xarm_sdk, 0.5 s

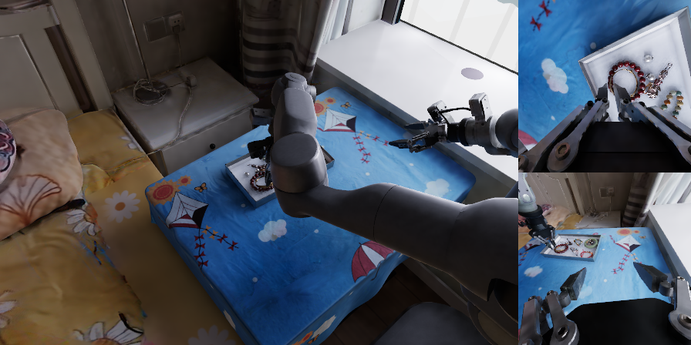R 416 -202 179, 81 15 -57, 18 -98 0, 88. L 597 117 41, 0 24 -97, 87 -48 -12, 14. Camera 48 581 904, 52 -41 -75, -62 -78 0
right.set_servo_cartesian([415.8, -202.3, 179.0, -179.6, -55.3, 9.8])
right.set_gripper_position(850)
left.set_servo_cartesian([596.7, 117.0, 41.2, -172.7, -12.2, 59.8])
left.set_gripper_position(130)

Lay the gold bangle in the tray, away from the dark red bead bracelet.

left.set_servo_cartesian([595.3, 116.3, 30.0, -172.9, -12.0, 59.7])
left.set_gripper_position(126)
